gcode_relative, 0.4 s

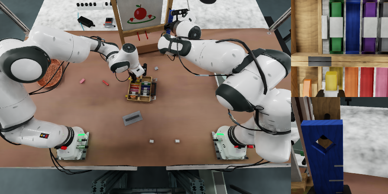R 723 -146 298, 84 18 -50, 21 -98 1, 30. L 421 109 58, 0 -1 -100, -100 9 0, 17. Camera -58 18 928, 36 1 -93, 0 -100 -1

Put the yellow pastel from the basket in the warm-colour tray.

T1 G91 G1 X0.0 Y0.0 Z0.0 A0.0 B0.0 C0.0 S0.0
T2 G91 G1 X0.1 Y-0.3 Z-0.1 A0.0 B0.0 C0.0 S0.2
